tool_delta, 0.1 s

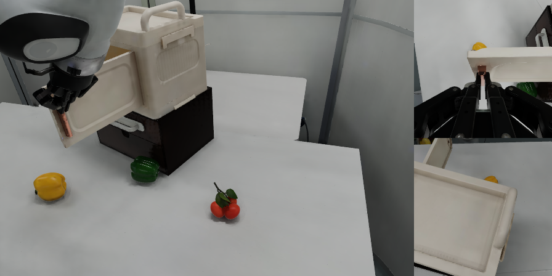R -323 303 590, -52 76 38, 58 0 81, 9. Camera 662, -3 56 83, 100 5 0

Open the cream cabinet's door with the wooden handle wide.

R500503501499499501491
